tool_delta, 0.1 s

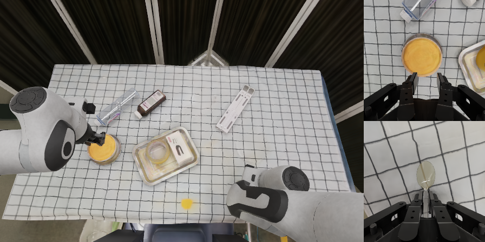R 292 839 43, 0 100 0, 32 0 95, 8. L -304 687 187, 0 100 0, 100 0 -1, 34. Camera 863, 1 93 37, 100 -1 0

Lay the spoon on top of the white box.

R501500499500500501492 L500500500500500500501
